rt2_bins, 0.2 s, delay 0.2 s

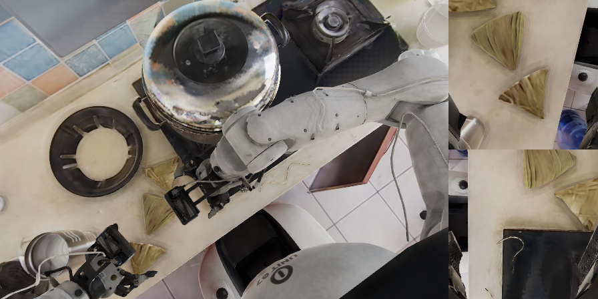R 311 55 163, -3 62 -78, 100 4 -1, 116. L 287 230 167, 13 -62 -77, -98 -21 0, 119. Camera 248 16 870, 16 -11 -98, -56 -83 0

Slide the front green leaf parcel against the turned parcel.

0 128 128 128 128 128 128 7 128 128 127 129 128 128 0
